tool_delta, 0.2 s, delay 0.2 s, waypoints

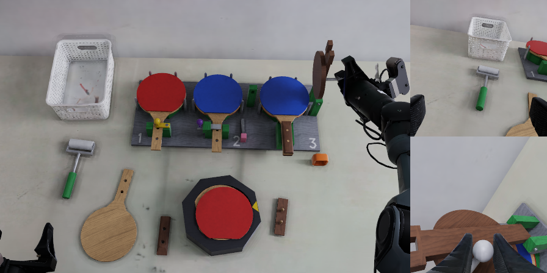R 316 757 542, -17 54 83, 43 79 -42, 18. L -355 777 193, -1 29 96, 99 -11 5, 100. Camera 946, 0 89 46, 100 0 0

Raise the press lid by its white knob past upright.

R518522502501502511496 L500500500
